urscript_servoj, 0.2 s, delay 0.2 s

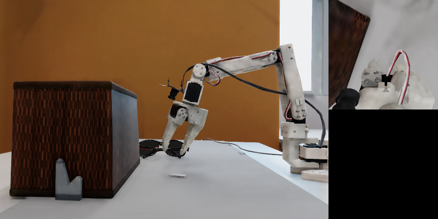R joints 0 11 2 62 29, 260 3 46, 25 -1 -97, -87 -44 -22, 29. Camera 233 565 112, 9 -100 1, -100 -8 2
servoj([-0.0008, 0.1935, 0.0339, 1.0758, 0.4978])
rq_move(190)

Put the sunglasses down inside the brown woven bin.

servoj([0.1808, 0.1673, 0.0341, 1.0409, -0.0552])
rq_move(180)
